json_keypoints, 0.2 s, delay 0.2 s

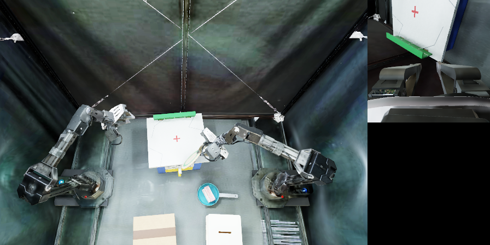R 106 -73 265, -24 66 -71, -66 -65 -37, 7. L 255 246 306, 20 -62 -76, -24 72 -65, 23. Camera -223 18 1238, 45 -2 -90, 0 -100 2
{"right": {"points": [135.4, -152.1, 351.2, 115.1, -64.7, 270.4, 97.4, -82.0, 260.4]}, "left": {"points": [231.0, 319.6, 398.0, 249.4, 261.5, 292.5, 259.9, 230.1, 320.5]}}

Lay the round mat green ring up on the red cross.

{"right": {"points": [168.7, -131.1, 362.7, 165.8, -34.2, 291.3, 156.3, -46.0, 278.4]}, "left": {"points": [230.9, 319.6, 398.0, 249.2, 261.8, 292.2, 259.8, 229.9, 320.6]}}
